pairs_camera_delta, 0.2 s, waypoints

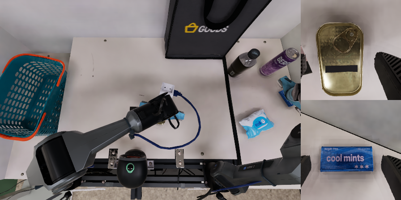R 624 -15 681, 54 1 84, 39 88 -27, 95. L 42 53 645, 3 14 99, 96 26 -7, 91. Camera 835, 0 -28 -96

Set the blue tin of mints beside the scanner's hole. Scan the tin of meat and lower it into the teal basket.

R: position x=+6 y=+2 z=+17 rotation rx=+0.3 ry=+0.4 rz=-0.4 grip=+1 | L: position x=+2 y=+9 z=+24 rotation rx=-2.9 ry=-1.7 rz=+0.4 grip=-1
